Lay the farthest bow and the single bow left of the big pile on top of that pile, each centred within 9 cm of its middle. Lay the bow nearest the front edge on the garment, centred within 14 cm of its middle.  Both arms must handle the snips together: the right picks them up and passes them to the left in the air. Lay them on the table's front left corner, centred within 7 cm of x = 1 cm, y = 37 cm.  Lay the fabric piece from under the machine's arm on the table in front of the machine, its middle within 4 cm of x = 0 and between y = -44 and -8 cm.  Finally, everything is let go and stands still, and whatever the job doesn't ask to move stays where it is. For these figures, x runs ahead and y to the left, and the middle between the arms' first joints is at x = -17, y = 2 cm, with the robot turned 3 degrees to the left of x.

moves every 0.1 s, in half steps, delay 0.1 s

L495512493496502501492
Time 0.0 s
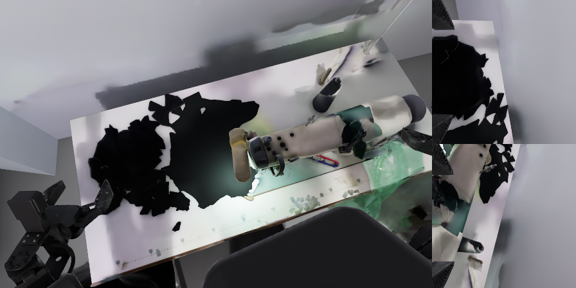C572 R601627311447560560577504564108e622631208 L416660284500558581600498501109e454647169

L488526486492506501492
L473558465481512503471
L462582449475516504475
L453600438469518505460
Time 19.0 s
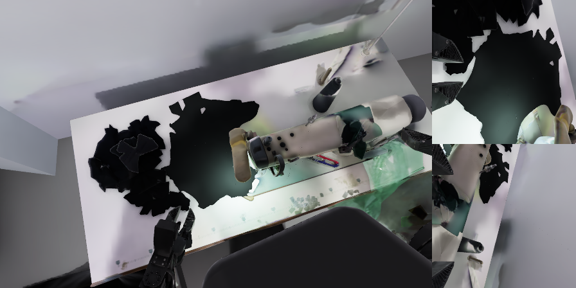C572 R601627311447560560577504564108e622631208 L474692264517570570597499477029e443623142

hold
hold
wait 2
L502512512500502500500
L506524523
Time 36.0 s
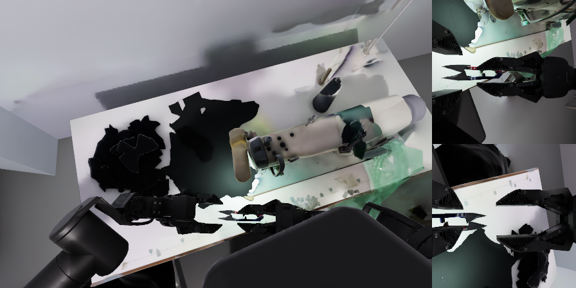C572 R513683258421561505506500600025e631620205 L502679260577564497496500400051e403621193

L529526497500498500500
L518520499
L516516499
L510512500
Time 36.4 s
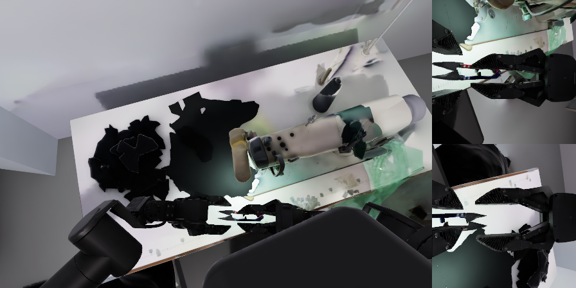C572 R513683258421561505506500600025e631620205 L506682259577564497496501400051e406625194

L506508501
L502504502500498500460
L502502502500498500460
L500502500500500500460
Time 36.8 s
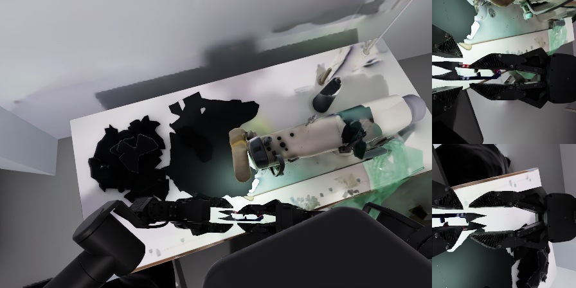C572 R513683258421561505506500600025e631620205 L507684259576564498497501400028e407626194

L500500498498500500473
L502500498498500500473
L502500498500500500473
hold
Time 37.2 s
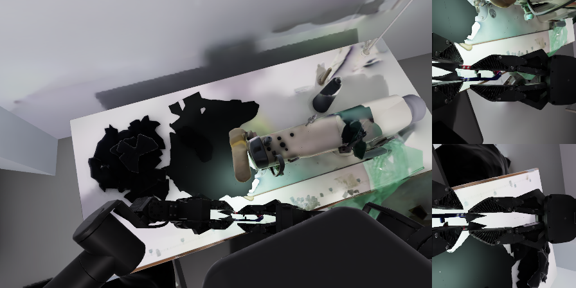C572 R513683258421561505506500600025e631620205 L507684259576564498497500400028e407626194

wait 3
R500500500500500500524
R500500500500500500524
R500500500500500500521
R500500498500500500509 L497502504
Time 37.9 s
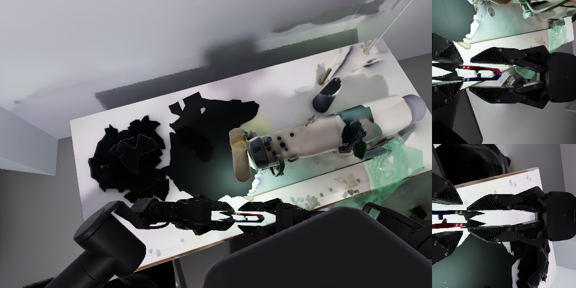C572 R513683258421562505507500600042e631620205 L508684259577564498497500400028e407626194

R500500498 L497502504
R500500498 L495502503
L497500504
L497500504
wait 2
R512498500 L484500501
R527494498 L467500501
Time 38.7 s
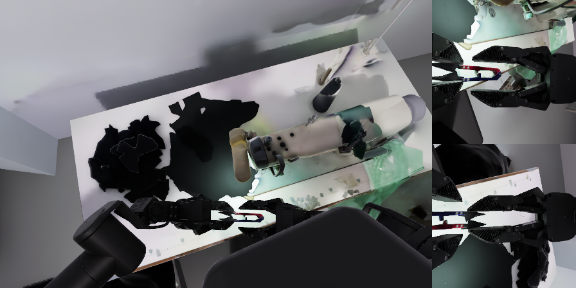C572 R513683258421561505507500600047e632618205 L507684259577564498497500400028e406625193

R561494498 L425504500
R589494498 L397506497
R616510511502520502500 L372516489497494504490
R626520521505542507500 L370518479498488502490
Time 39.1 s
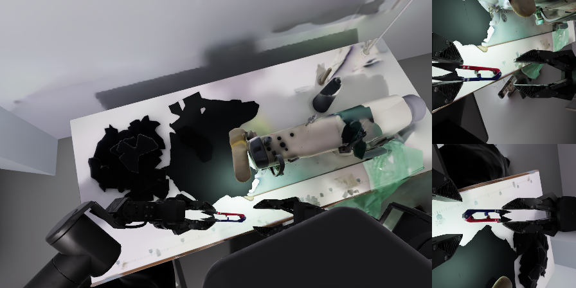C572 R528679260419558510511498599047e634606198 L489684258577564498497501400028e400613189

R634534522503554509500 L367526468498484502490
R630536525504556513500 L371530459498482502490
R627536531506558513500e441498428 L372532453498482502490
R625536531506558513500e441516442 L370534450497482504490
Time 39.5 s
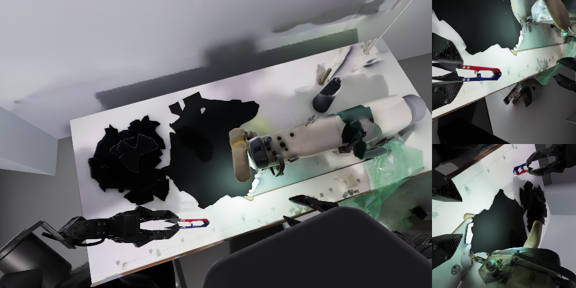C572 R550684266423550539544496590047e629596184 L466687253577563507508501400028e395598183

R615532541508558515500 L370534450495482503490
R605532550508556515500 L373534449496482501490
R585532561508552513500 L376536451498482502490
R574530571510548512500 L378536452498482502490
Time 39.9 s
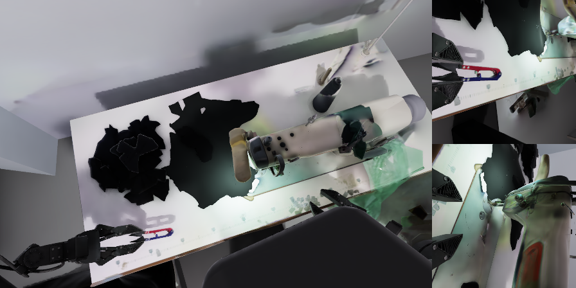C572 R572690275441539570576499565047e619602176 L441693245575564516520501402028e393590182

R555528586511542510489e488566526 L403538462498486502490
R543528596511536506489e499568540 L426540470498492500490
R518522588510524504486 L454536482
R511518579507522505491 L467532493
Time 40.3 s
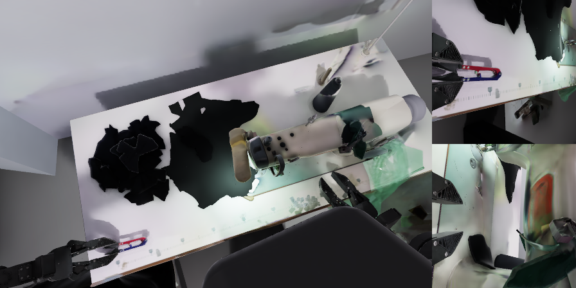C572 R584695291461531587591499541038e615615180 L423700237574564521527500404028e395597180

R505512556505516505493 L484522501
R502508537504510503500e513522531 L494518501e512526490
R501506518e520506524 L500508502500500500518e508516489
R495502505 L500504500498498500518
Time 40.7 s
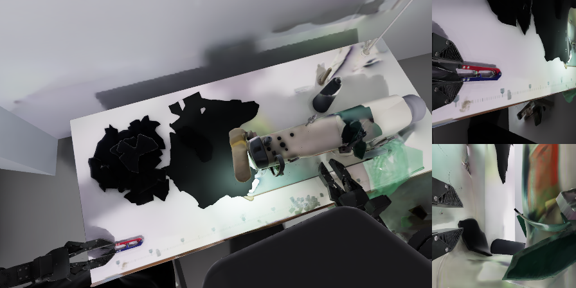C572 R586697302470528591595500531030e613622184 L420704237574564522528500404028e397604180

L500502498498500500516
L502500498500500500507
L502500500
hold
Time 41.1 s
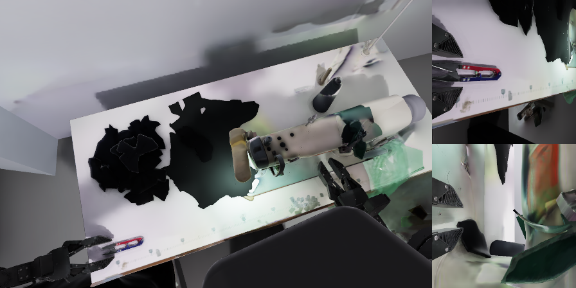C572 R586697302470528591595500531030e614622185 L419704237574564522528500404045e397604179

hold
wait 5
R495502515 L500488500
R491502531500502500500 L500474500
R485502556500504500500 L491456492
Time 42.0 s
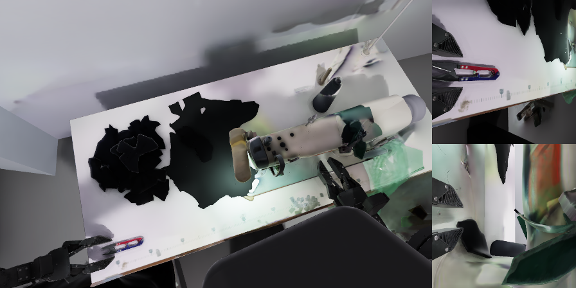C572 R585698303470528591595500531030e614623187 L420702237574564522528500404045e396601179

R478500573e509530542 L486444486
R476496573500502500500e511528544 L475442478
R478498561 L472444473
R484504538 L477464478
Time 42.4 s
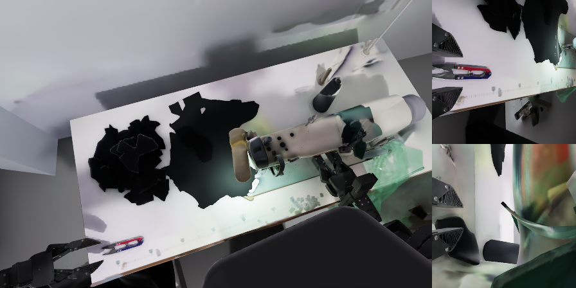C572 R582699317473529592596500529030e615629194 L415689235574564522528501404045e393589181

R492510525 L484478483
R496520510 L494492489
R497520504 L495498495
R498512500500500500470
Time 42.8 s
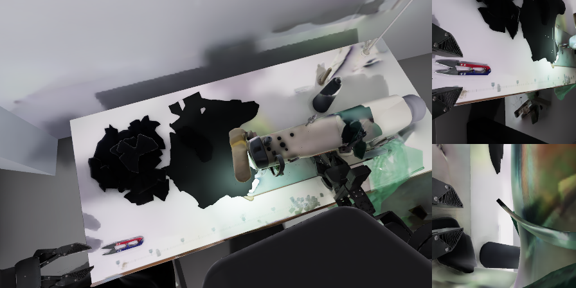C572 R581701320473529592596500529030e614631197 L413687233574564522528500404045e392585182

R498504500500500500470
R498500500500500500479
R498502500500500500492
R498502500500500500492
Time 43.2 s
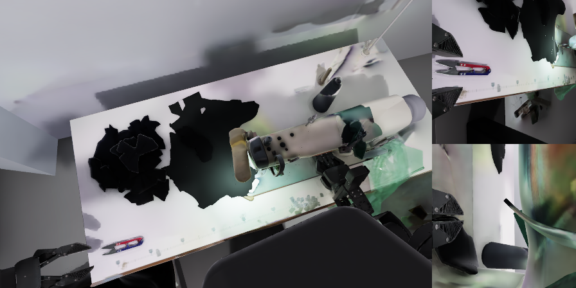C572 R581702320473529592596500528009e614632197 L413687233574564522528500404045e392585182

R498500500500500500492e507498505
Re507498505
hold
hold
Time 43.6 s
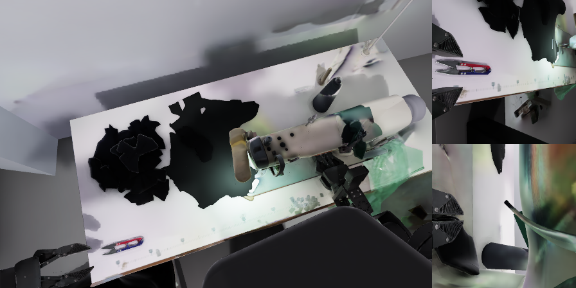C572 R580702321473529592596500529009e614632197 L413687233574564522528500404045e392585182

hold
R498496489
R493490481
R493490456
R496494437
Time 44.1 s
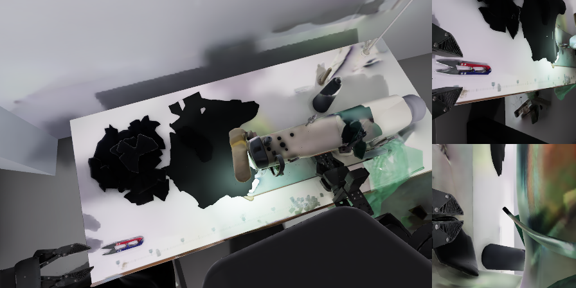C572 R580701318473528592596500529009e614630195 L413687233574564522528500404045e392585182

R501502417
R505502410
R512504403
R517508397e505460466
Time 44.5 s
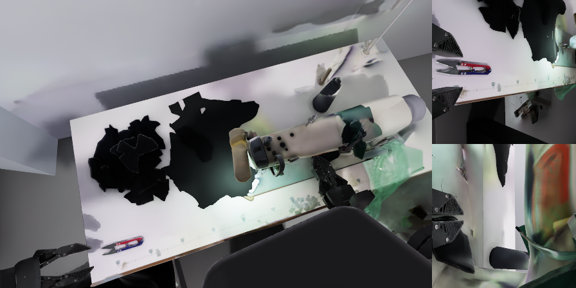C572 R580699303472527592596500529009e614624187 L413687233574564522528500404045e392585182

R518510400e508462475
R517510406
R516510426
R514512439
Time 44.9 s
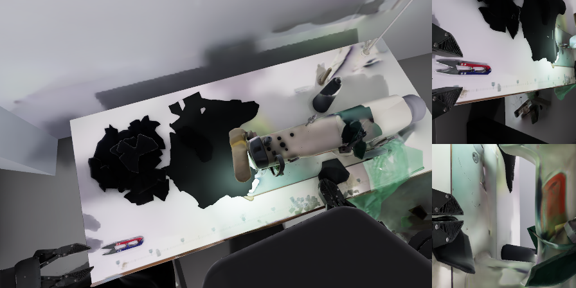C572 R583700283473528592596500529009e614618182 L413687233574564522528500404045e392585182

R511510459
R507510469e515496509
R503506484e516498513
R499504494
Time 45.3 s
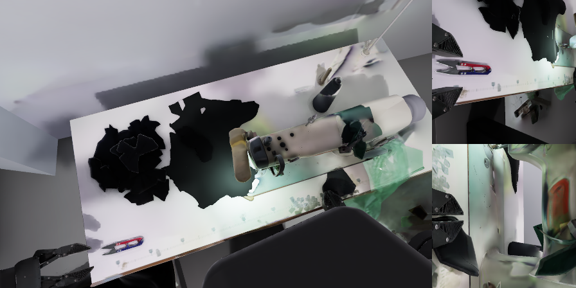C572 R585702276473529592596500528009e614617181 L413687233574564522528500404045e392585182

hold
hold
hold
R500500500500500500521
R500500500500500500521
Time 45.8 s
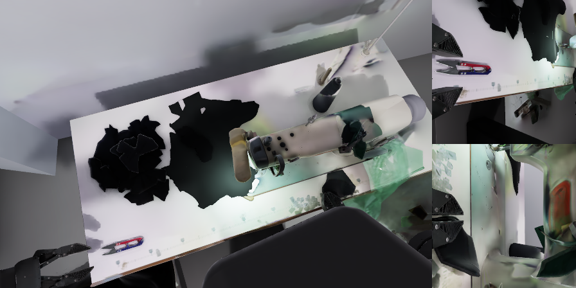C572 R585702276473529592596500529010e615616181 L413687233574564522528500404045e392585182

R500500500500500500518
R502500500500500500507
hold
hold
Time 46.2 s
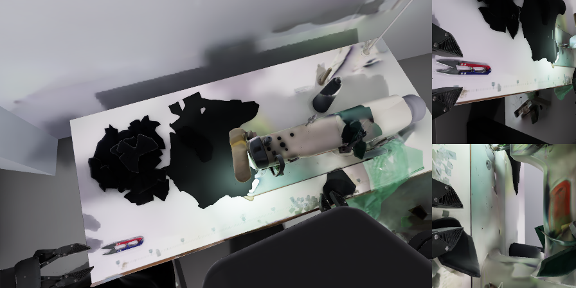C572 R585702276473529592596500529028e615616181 L413687233574564522528500404045e392585182

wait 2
R500486498
R501474494
R500456476
R499446459
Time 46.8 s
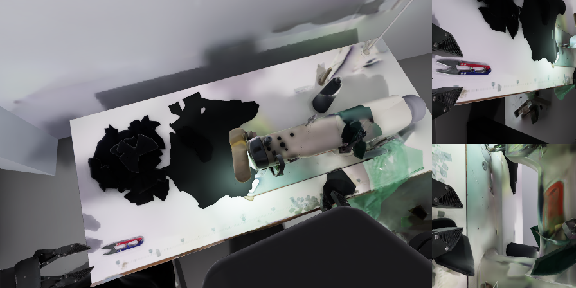C572 R585698275473528592596500529028e616613180 L413687233574564522528500404045e392585182

R497446445
R496448441
R497464455e510456489
R501478472e514472500
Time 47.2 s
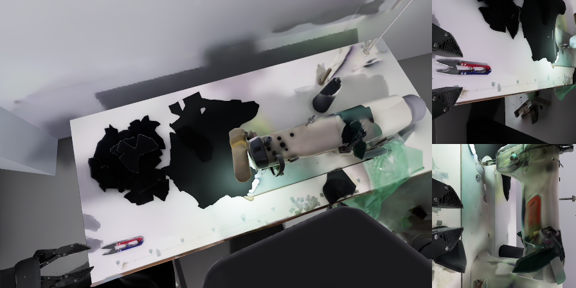C572 R584687265473529592596500528028e617602175 L413687233574564522528500404045e392585182

R496488487
R497496493
hold
hold
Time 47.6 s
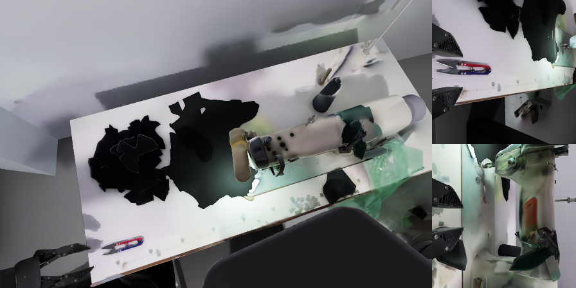C572 R584686263473529592596500529028e618600175 L413687233574564522528500404045e392585182

hold
hold
hold
hold
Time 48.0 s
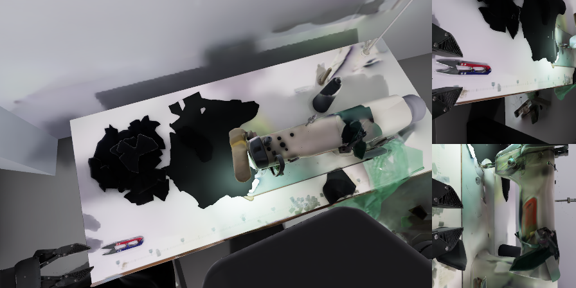C572 R584686263473529592596500529028e618600175 L413687233574564522528500404045e392585182

hold
hold
hold
hold
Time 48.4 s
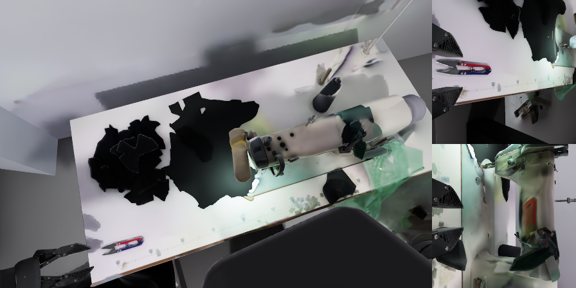C572 R584686263473529592596500529028e618599175 L413687233574564522528500404045e392585182

hold
hold
hold
hold
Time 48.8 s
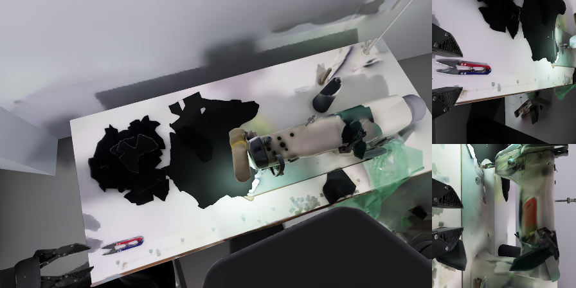C572 R584686263473529592596500529028e618599175 L413687233574564522528500404045e392585182

done
